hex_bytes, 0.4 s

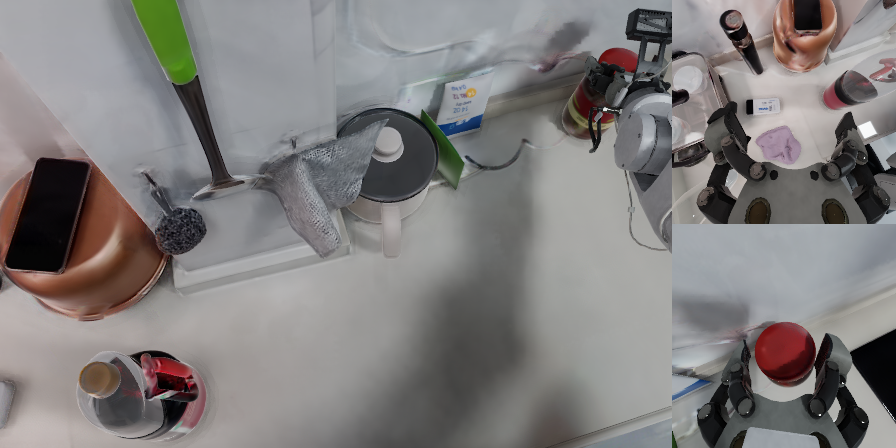R 468 711 590, 14 41 90, 99 0 -15, 93. L -472 563 -11, 8 60 80, 99 1 -11, 121. Camera 866, 0 92 39, 100 0 0

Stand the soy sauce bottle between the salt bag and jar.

8078077E87FB8017FE383800800800800800800000
